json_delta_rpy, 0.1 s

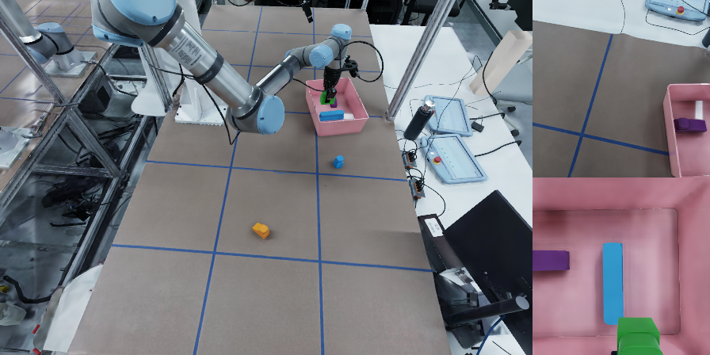R 627 -80 166, 0 -1 -100, 18 -98 1, 32. L 523 248 369, 41 8 -91, 20 -98 0, 87. Camera 423 -1137 1021, -4 56 -83, 100 8 0

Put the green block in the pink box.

{"right": {"position": {"x": -1.9, "y": 18.2, "z": -0.6}, "rotation": {"roll": 0.1, "pitch": 0.0, "yaw": 0.2}, "grip": 0.00}}
